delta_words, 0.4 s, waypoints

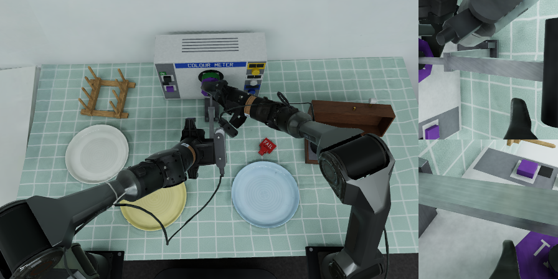R -14 737 448, -78 34 53, -41 -91 -2, 50. L -39 733 296, 23 79 56, 2 58 -82, 39. Camera 858, -2 92 38, 100 2 0

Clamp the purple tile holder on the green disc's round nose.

R right 2 down 1 away 4 cw 1 open 22 L right 1 down 2 near 3 tipaway 0 open 1
